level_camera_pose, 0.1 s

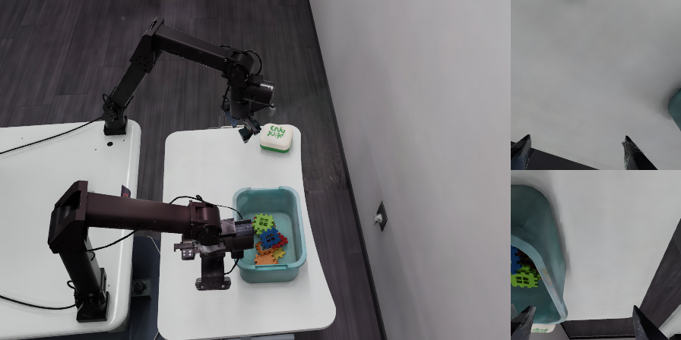R -98 992 541, -3 93 38, -100 -2 -4, 69. L -44 1001 930, -2 100 1, 51 2 -86, 67. Camera 1184, 0 79 62, 100 0 0
R475748385497593538400498496069 L489750482498600501551502414067

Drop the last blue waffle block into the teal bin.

done
